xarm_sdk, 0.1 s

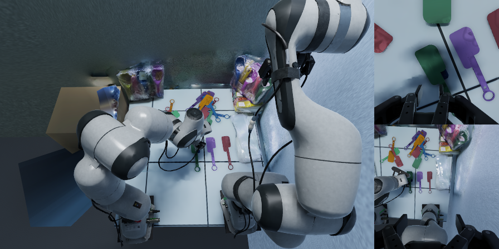R 271 -321 614, 0 0 -100, 0 -100 0, 90. L 293 -47 62, -1 1 -100, -45 -89 0, 36. Camera -171 4 1183, 48 -2 -88, -7 -100 -1
right.set_servo_cartesian([270.7, -320.7, 614.1, -179.8, 0.2, 0.2])
right.set_gripper_position(850)
left.set_servo_cartesian([293.3, -47.3, 61.7, -179.8, 0.8, -26.9])
left.set_gripper_position(341)

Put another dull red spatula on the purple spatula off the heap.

right.set_servo_cartesian([270.8, -320.5, 614.0, -179.8, 0.2, 0.1])
left.set_servo_cartesian([333.0, -24.4, 72.1, -179.8, 1.6, -46.5])
left.set_gripper_position(340)
